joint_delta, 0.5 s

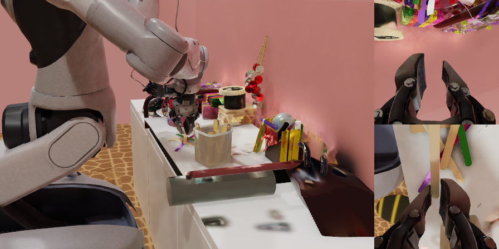R joints -39 -56 4 -98 -38 -23 66, 327 -36 54, -1 27 -96, 100 2 -1, 9. L joints -19 -103 73 -121 42 2 -72, 380 242 179, 71 42 -56, -50 86 1, 20. Camera 49 -1295 466, 22 93 -29, 97 -23 0

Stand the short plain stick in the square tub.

R516502505488518500530496 L483525485488511478500501
